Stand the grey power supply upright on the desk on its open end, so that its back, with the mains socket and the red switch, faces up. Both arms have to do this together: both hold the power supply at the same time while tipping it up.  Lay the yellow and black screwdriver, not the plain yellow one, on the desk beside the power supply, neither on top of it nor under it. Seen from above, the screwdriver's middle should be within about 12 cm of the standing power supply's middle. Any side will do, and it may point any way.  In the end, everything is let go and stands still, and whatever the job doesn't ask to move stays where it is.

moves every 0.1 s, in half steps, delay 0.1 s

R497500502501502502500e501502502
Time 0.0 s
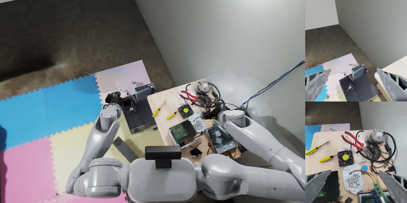C567 R585754346485582555596500526082e631669249 L461752370512556582599498486083e423738249

R487500509505506506500e502508506
R473502520508512514500e503516515
R460504527508520521500e503524525
R456508528508526524500e504530532
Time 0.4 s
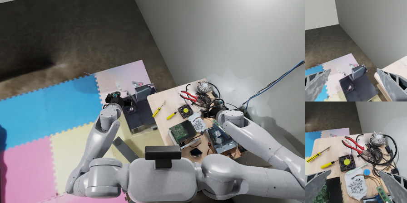C567 R582754349484579560598505519082e631671250 L461752370512556582599498486083e423738249

R455516523506534528500e504536536
R456526515501542529500e502542540
R461538504494546529500e499546546
R463548487487550529500e497546547
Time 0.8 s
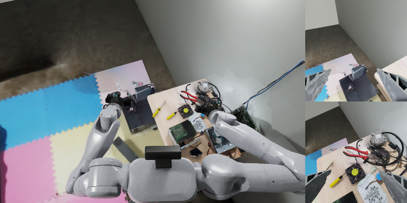C567 R576757354488574566597524490082e631678257 L461752370512556582599498486083e423738249

R470562465479554525500e493546548
R469574441469556523500e491548549
R466582413460554520500e488548548
R463578396456550515500e486544545
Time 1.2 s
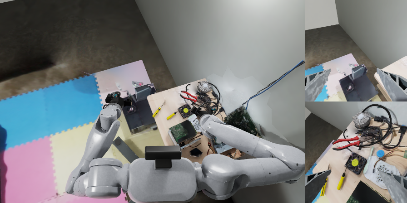C567 R573770346502584555578533447082e630686266 L461752370512556582599498486083e423738249

R462570384454544509500e484542542
R460556381455538506500e484536539
R460542385458530506500e484530532
R465528399464524504500e486524525
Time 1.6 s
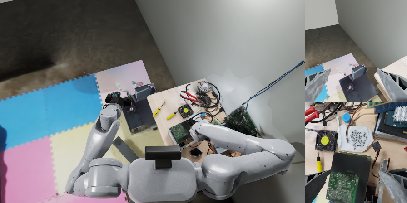C567 R567783322510597523554514417082e627694274 L461752370512556582599498486083e423738249

R476516423473518500500e488518521
R483508453483508500500e491512514
R490502483493502500500e496506505
R496500495
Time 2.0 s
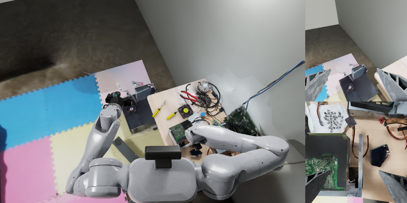C567 R564786309511599505544500410082e625697277 L461752370512556582599498486083e423738249

hold
hold
hold
R498506494500500500460
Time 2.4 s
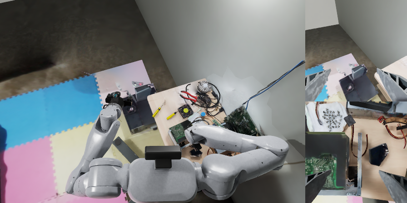C567 R563786308511599505544500410082e625697277 L461752370512556582599498486083e423738249

R496514488500500500460
R497522485500500500461
R499528486500500500481
R502520489500500500492
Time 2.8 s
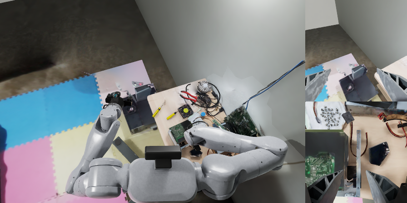C567 R563789307511599506544501410034e625699277 L461752370512556582599498486083e423738249

R501520492
R502522496
R504522495
R502520496
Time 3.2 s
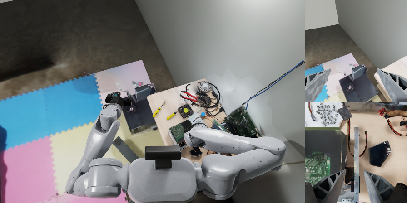C567 R563793306511599506544501410030e624700277 L461752370512556582599498486083e423738249

R502520496
R500520497
R502518496
R500516497
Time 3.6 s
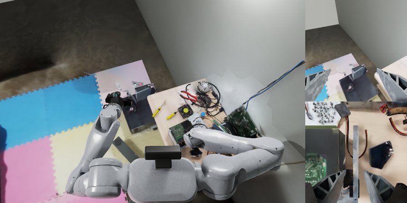C567 R563797306511599506544501410030e624701277 L461752370512556582599498486083e423738249

R500514497
R500512497
R500512497
R502512496
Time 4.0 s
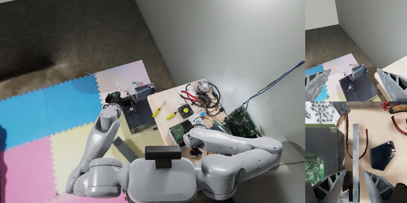C567 R564799306511599506544501410030e623703277 L461752370512556582599498486083e423738249

R502510496e498512491
R500508497e498512491
R500510497
R502510499
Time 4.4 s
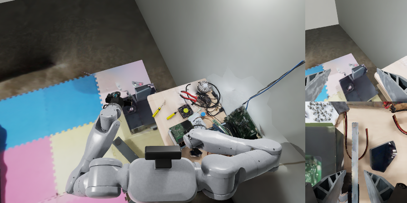C567 R564801306511599506544500410030e623704276 L461752370512556582599498486083e423738249

R500508500
R500508500
R500508500
R502510499
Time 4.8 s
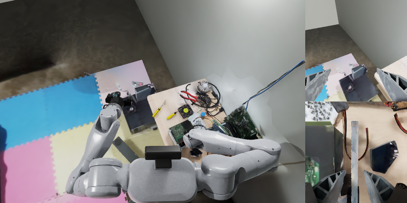C567 R564802306511599506544501410030e623705276 L461752370512556582599498486083e423738249

R502510499
R500510497
R500506497
R499504496497500500470
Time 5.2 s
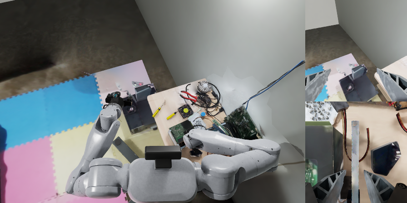C567 R564804306511599506544501410030e623705276 L461752370512556582599498486083e423738249

R500502497498500501470
R499502498498500501484
hold
hold
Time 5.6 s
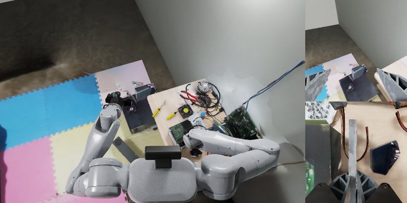C567 R564804306511599505544500410004e623705276 L461752370512556582599498486083e423738249

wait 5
R498488501
R497476502
R495474504502498499497
R502478516504482502497
R510484520504466502497
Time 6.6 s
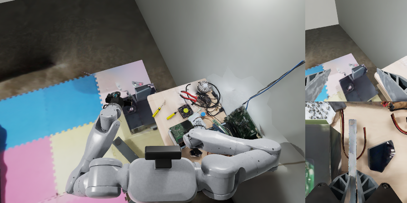C567 R564801305511599504546499411004e623704276 L461752370512556582599498486083e423738249

R515484521503462500497
R514484522502462499497
R513486525503462500497
R512486526503462500497
